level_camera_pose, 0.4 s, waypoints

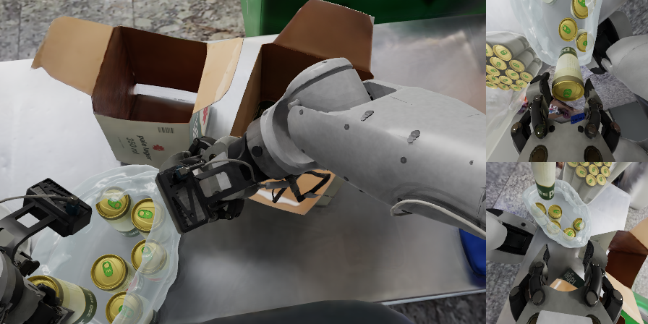R -82 615 183, -74 65 -18, -42 -24 88, 67. L -243 605 50, 1 100 1, 84 0 -54, 61. Camera 912, 0 94 35, 100 0 0
R480654296426565482458476588067 L439651262501600501584500446061

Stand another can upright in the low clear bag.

R497652317456588482428478566066 L439678262499600500562500422032
